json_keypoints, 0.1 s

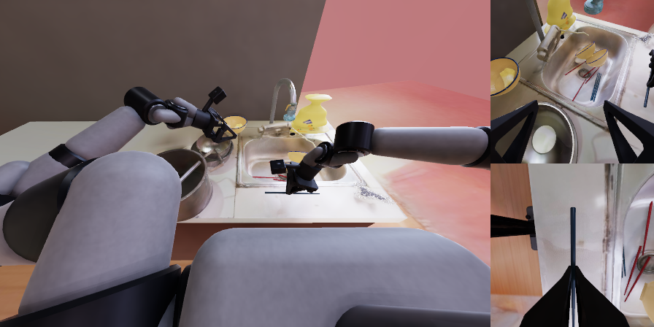R 323 -92 50, -9 30 -95, 99 -4 -11, 5. L 501 120 184, 38 -72 -57, -88 -47 0, 89. Base. Camera 63 60 459, 69 0 -72, 0 -100 0
{"right": {"points": [333.7, -128.6, 164.1, 310.4, -92.0, 51.6, 335.5, -93.0, 48.9]}, "left": {"points": [455.7, 206.9, 253.1, 453.2, 94.3, 184.4, 549.6, 145.4, 183.9]}, "base": [0.0, 0.0, 0.000]}

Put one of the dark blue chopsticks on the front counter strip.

{"right": {"points": [310.8, -133.1, 160.8, 288.0, -96.4, 48.4, 307.9, -96.6, 46.1]}, "left": {"points": [455.5, 206.7, 252.8, 453.0, 94.2, 184.2, 549.4, 145.3, 183.6]}, "base": [-0.1, 0.0, 0.000]}
